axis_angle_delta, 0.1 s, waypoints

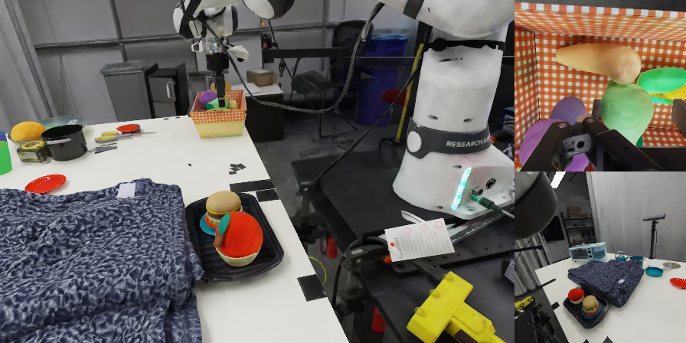R 320 -684 91, 0 3 -100, 6 100 3, 69. Camera 416 467 416, -16 -87 -46, -98 20 -5

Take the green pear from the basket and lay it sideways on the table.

position: 0.0 -1.0 -0.7; rotation: -0.87 0.06 -0.49 2.0; gripper: 3.0
